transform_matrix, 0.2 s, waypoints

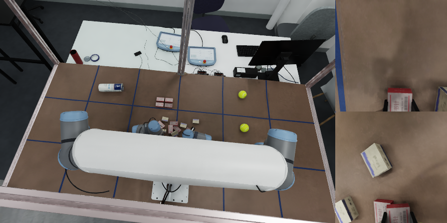R 371 -119 34, 32 -12 -94, -82 46 -34, 39. L 309 103 25, -1 -15 -99, 100 -1 -1, 38. Camera -162 29 1573, 43 3 -90, 9 -100 1
right matrix: -0.474 -0.820 0.321 0.371 -0.879 0.462 -0.117 -0.119 -0.052 -0.338 -0.940 0.034; gripper: 0.039
left matrix: 0.012 1.000 -0.007 0.309 0.989 -0.013 -0.149 0.103 -0.149 -0.006 -0.989 0.025; gripper: 0.038

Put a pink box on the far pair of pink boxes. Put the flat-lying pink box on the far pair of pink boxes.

right matrix: -0.474 -0.820 0.321 0.371 -0.879 0.462 -0.116 -0.118 -0.053 -0.337 -0.940 0.069; gripper: 0.000
left matrix: 0.012 1.000 -0.007 0.310 0.988 -0.013 -0.151 0.104 -0.151 -0.005 -0.988 0.060; gripper: 0.000
